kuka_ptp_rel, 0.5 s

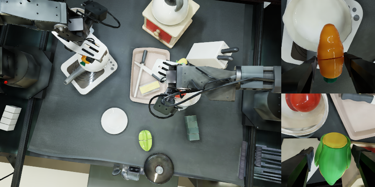R joints 1 10 10 -14 76 -64, 45 -97 127, 25 -10 -96, 34 94 -1, 47. L joints 13 -10 30 0 71 -55, 60 199 147, -1 2 -100, -38 -92 -1, 32. Camera -109 7 709, 12 1 -99, 13 -99 0

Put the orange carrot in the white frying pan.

R: GRIP(40.8)
L: PTP_REL {A1 5.14, A2 4.34, A3 8.33, A4 0.34, A5 -12.68, A6 4.84}
L: GRIP(26.1)
